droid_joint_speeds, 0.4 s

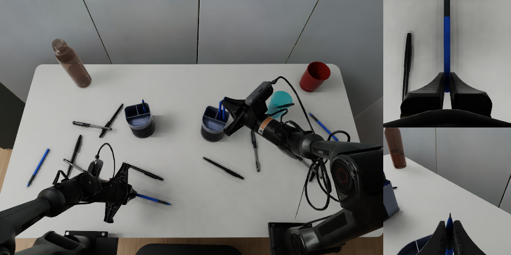R joints 10 104 -34 -44 -53 16, 385 -127 179, 70 65 -29, 68 -73 2, 6. L joints -20 81 -16 -46 23 -51, 149 170 51, 9 -34 -94, -93 30 -20, 6. Camera 11 -8 863, 40 -1 -92, -3 -100 0

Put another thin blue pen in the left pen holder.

[-0.01, 0.15, 0.02, 0.05, -0.13, -0.13, 1.00, 0.03, -0.13, 0.02, -0.11, -0.19, 0.43, 1.00]
